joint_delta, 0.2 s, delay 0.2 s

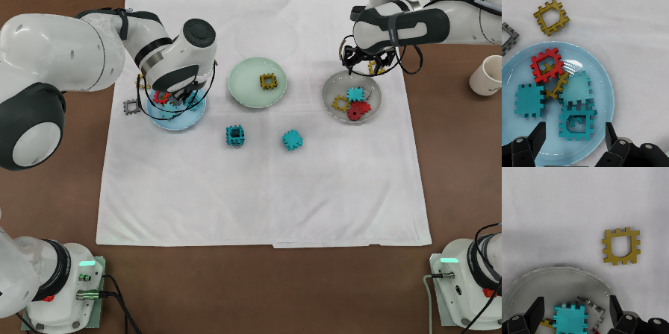R joints 17 33 3 -105 -1 133 26, 575 -307 60, -9 -3 -100, -7 -100 3, 75. L joints -43 27 6 -118 23 144 -105, 509 216 68, 19 22 -96, 75 -66 0, 71. Camera -86 26 1031, 34 1 -94, -1 -100 -2

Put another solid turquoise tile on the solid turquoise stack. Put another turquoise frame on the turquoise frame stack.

R549475489474490459595499 L500500500500500500500501
